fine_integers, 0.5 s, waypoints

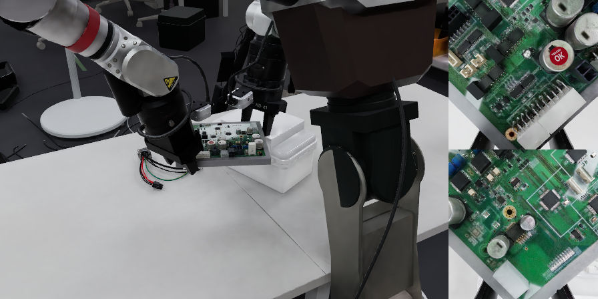R 179 39 175, -10 22 -97, 92 39 -1, 48. L 117 256 176, 14 -28 -95, -91 -41 -1, 47. Camera -630 563 691, 75 -41 -52, -48 -88 0
17905,3905,17460,-16217,-24336,-1912,4766,11696,25566,17586,24724,-16078,4092,4666

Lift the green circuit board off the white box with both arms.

13008,9428,10972,-13837,-25439,-1876,4140,3632,28018,10947,25892,-13997,4484,4002
